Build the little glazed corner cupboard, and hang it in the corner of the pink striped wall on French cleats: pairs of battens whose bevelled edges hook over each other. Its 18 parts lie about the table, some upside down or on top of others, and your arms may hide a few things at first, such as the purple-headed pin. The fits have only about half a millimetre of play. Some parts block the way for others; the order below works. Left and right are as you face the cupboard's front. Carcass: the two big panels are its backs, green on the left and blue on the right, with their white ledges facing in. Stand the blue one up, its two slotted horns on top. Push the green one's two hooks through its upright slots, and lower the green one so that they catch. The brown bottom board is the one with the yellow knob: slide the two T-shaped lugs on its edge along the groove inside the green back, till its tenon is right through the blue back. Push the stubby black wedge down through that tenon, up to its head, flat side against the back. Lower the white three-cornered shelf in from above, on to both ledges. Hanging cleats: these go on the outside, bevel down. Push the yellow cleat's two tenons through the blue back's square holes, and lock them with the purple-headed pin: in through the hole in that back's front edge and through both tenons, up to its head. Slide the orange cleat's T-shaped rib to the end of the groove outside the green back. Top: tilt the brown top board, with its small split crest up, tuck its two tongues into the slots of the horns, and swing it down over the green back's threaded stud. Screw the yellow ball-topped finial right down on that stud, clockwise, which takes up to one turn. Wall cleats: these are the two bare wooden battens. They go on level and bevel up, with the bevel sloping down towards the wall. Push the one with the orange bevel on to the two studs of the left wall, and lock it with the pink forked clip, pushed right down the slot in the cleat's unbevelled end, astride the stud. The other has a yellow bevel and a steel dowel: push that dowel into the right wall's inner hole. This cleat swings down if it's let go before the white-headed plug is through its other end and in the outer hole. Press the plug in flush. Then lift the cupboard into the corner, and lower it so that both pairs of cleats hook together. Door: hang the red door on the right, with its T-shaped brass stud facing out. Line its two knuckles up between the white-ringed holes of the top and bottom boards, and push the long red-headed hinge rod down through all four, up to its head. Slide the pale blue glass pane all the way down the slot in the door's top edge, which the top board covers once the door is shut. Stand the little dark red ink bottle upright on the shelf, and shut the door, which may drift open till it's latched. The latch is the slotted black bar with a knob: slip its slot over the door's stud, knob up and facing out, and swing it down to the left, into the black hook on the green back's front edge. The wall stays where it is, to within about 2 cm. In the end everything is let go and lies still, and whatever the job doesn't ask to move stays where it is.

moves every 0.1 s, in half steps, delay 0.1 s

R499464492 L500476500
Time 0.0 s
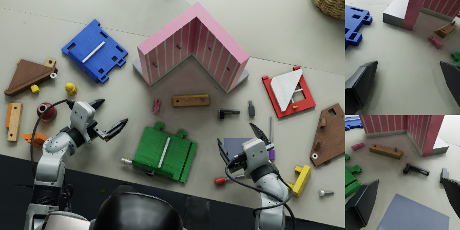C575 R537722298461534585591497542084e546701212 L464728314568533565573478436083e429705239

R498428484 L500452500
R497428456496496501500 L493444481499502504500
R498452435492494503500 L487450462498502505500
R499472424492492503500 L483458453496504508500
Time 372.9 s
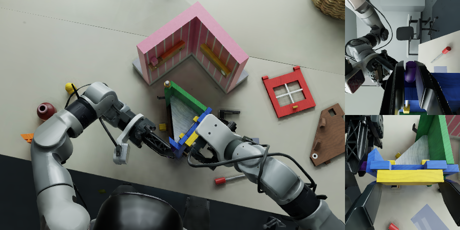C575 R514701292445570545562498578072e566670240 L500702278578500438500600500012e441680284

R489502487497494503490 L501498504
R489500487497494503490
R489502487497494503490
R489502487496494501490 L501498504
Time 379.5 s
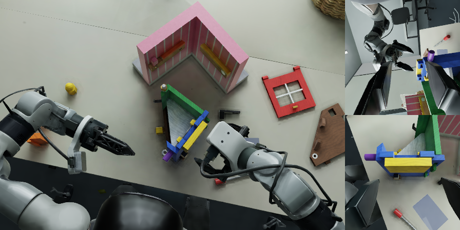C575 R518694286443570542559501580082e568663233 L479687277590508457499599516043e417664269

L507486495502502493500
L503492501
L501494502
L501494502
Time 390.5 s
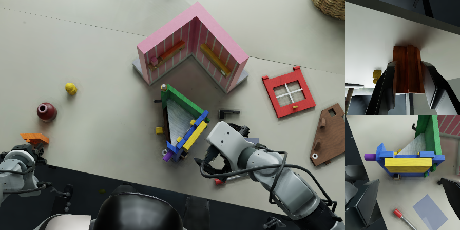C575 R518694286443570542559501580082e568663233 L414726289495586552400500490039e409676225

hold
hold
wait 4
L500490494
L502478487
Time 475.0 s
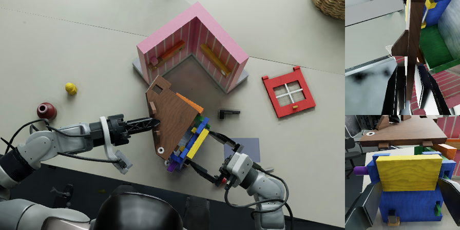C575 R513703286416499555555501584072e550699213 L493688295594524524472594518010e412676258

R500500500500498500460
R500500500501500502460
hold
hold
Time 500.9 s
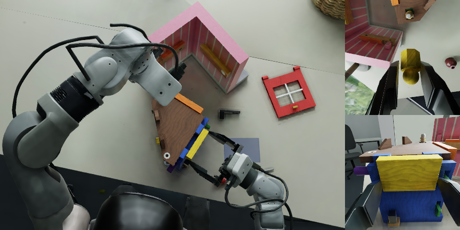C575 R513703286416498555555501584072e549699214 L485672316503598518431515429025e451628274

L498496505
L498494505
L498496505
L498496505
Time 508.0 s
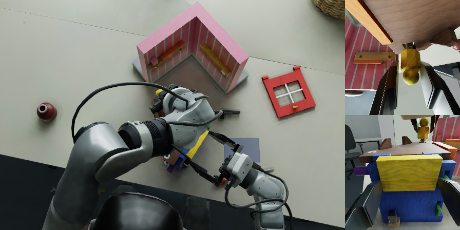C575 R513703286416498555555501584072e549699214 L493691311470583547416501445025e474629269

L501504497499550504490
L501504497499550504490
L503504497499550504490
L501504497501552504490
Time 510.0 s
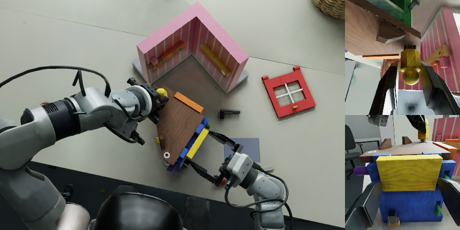C575 R513703286416498555555501584072e549699214 L494692311544582537434502575025e440630273

L501506496502552506490
L501506496502550506490
L501506496502550506490
L501504496501550504490
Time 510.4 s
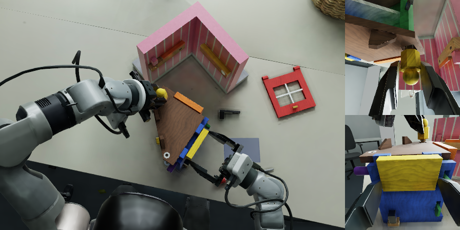C575 R513703286416498555555501584072e549699214 L494692311552582525454502589025e439632274

L501504496501550504490
L501504497501550504490
L501504497504550505490
L502502499504550505490
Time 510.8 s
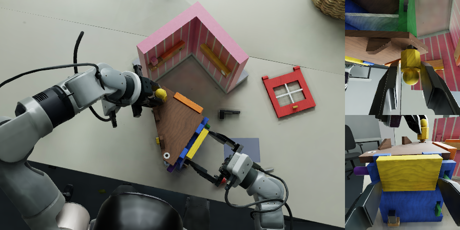C575 R513703286416498555555501584071e549699214 L494692311558581507485502599025e439634276

L500502500503550503490
L502502499503550503490
L502502499503550503490
L502502499503548503490
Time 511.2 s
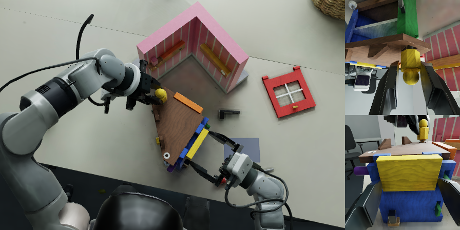C575 R513703286416498555555501584071e549699214 L494692311557581491514500599025e442638279

L503500501503548501490
L503500501503548501490
L503500501503548501490
L503500501503548501490
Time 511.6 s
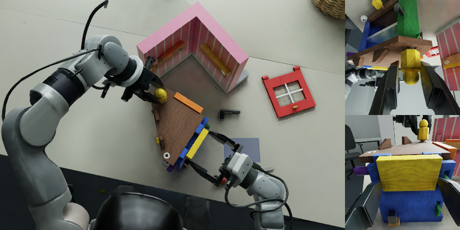C575 R513703286416498555555501584072e549699214 L494692311554581478538500592025e445641283

L503500501503532501490
L503500501503516501490e518504504
Le510496499
hold
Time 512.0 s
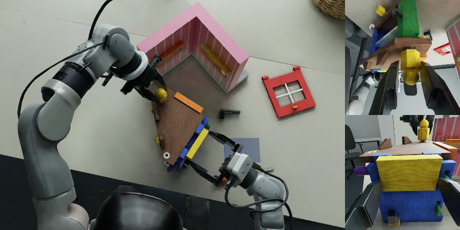C575 R513703286416498555555501584072e549699214 L494692311548583470555499584025e449645285

hold
hold
hold
L502502499500500500516
L502502499500500500516
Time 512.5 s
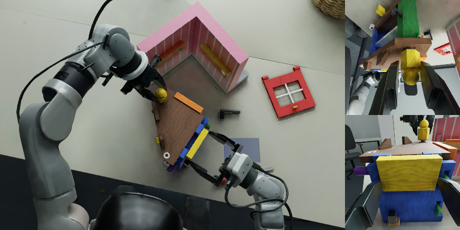C575 R513703286416498555555501584072e549699214 L494692311548582470554499584025e450644285

L501500497500500500514
L504494499
L504492499
L503492501
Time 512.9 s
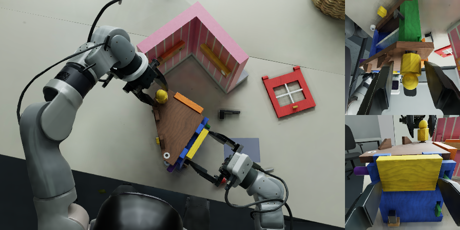C575 R513703286416498555555501584072e549699214 L494694311547583469554501584039e450644285

L503492501
L503496501
hold
L502494499499486498500
L500492500499470498500
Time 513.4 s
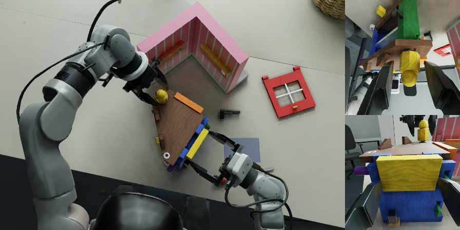C575 R513703286416498555555501584072e549699214 L494693311548583470553500585039e449644284

L499498496498458501500
L496508495494452502500
L498512494494452502500
L498512494494452502500
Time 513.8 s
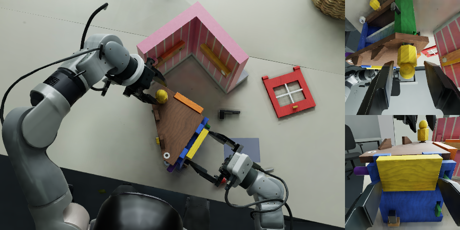C575 R513703286416498555555501584072e549699214 L494691312555582486529497596039e445638280

L498512494494452502500
L496512495494450500500
L496512495492450501500
L496512495492452501500
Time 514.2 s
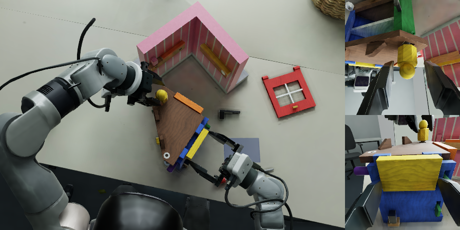C575 R513703286416498555555501584072e549699214 L494691312557582502500497600039e441634277

L496510495494452502500e483500493
L496510495494452502500e483502493
L501506491496452499500
L501508491494454500500
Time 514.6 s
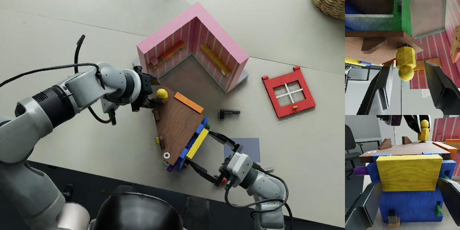C575 R513703286416498555555501584072e549699214 L493691312555582516475498597039e439633275

L502506489494454500500
L501506491496454499500
L501506491496454499500
L501508491496454499500
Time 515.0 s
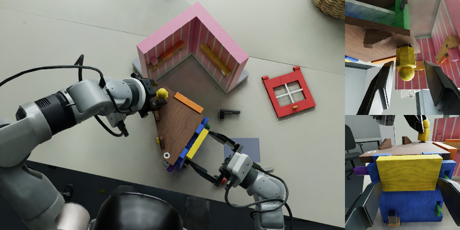C575 R513703286416498555555501584072e549699214 L493691312548582531449498586039e439632274

L502506493496452499500
L502506493496452499500
L502506493495452498500
L502506493495454498500
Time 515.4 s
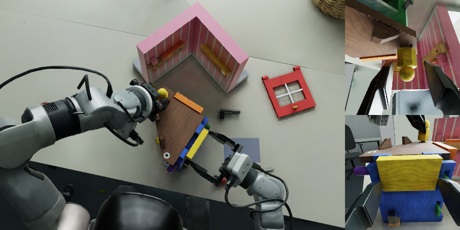C575 R513703286416498555555501584072e549699214 L493691312536582544424498565039e441630274

L502506493495452498500
L502504495497452499500
L502504495497452497500
L501504496497452497500
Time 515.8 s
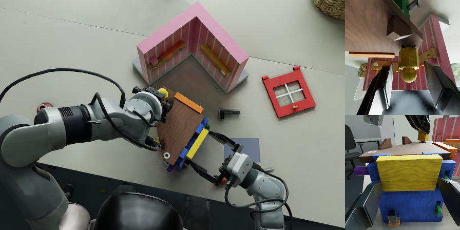C575 R513703286416498555555501584072e549699214 L494692311523582553409499542039e446629274

L499504496497450497500
L499506496496450499500
L499506496496450499500
L497506499495450498500
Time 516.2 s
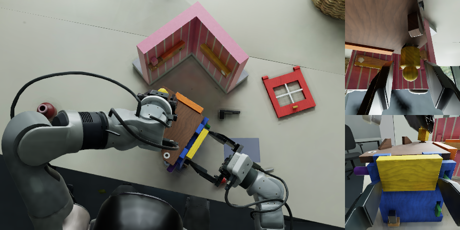C575 R513703286416498555555501584072e549699214 L494691311510582557402499519039e451629275

L496506499497450497500
L496506499497450497500
L497506499497450499500
L497506499497450497500
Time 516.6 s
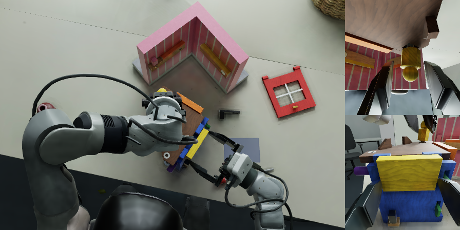C575 R513703286416498555555501584072e549699214 L494691311494582557400499491039e459629275

L496504501497450497500
L496504501497448497500
L496504501497448499500
L496506499497448499500
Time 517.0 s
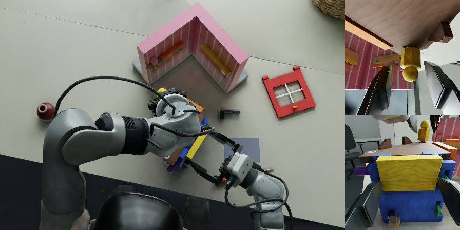C575 R513703286416498555555501584072e549699214 L494691311477582552409500459039e467632275

L494504502499450498500
L496504501499450498500
L494504502499450498500
L494504502499448498500
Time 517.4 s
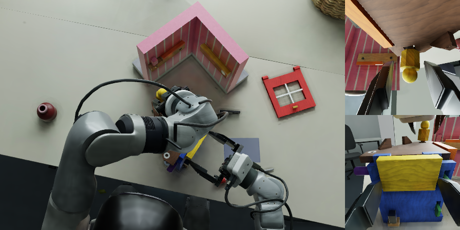C575 R513703286416498555555501584072e549699214 L495692310465582544421500438039e473635275

L491502505499448498500
L491502505500448500500e542524487
L489500506500464500500e528514488
L489500506500480500500
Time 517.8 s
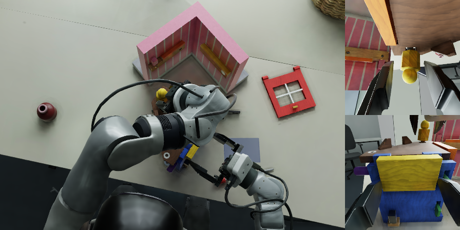C575 R513703286416498555555501584072e549699214 L495692309454583531443500418039e480639274

L488498508500492500500
L492500507
L492500507
L492500507
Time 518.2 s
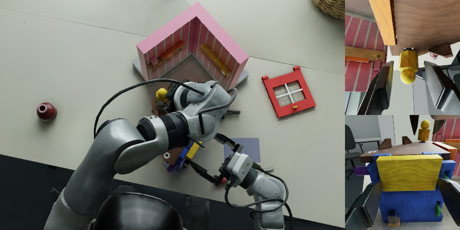C575 R513703286416498555555501584072e549699214 L495692310454583530446500416039e481639273

L493502505
L496502501
hold
hold
